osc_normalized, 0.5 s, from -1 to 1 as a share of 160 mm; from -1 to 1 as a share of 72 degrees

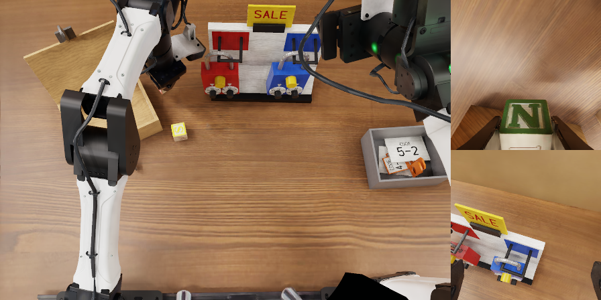R 419 -163 358, 77 22 -60, 27 -96 0, 90. L 471 159 68, 0 4 -100, -79 -61 -3, 29. Camera 12 24 910, 33 0 -94, -2 -100 -1

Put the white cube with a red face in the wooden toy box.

[0.000, 0.000, 0.000, 0.000, 0.000, 0.000, -1.00, -0.269, 0.271, 0.055, 0.020, 0.041, -0.099, 0.60]
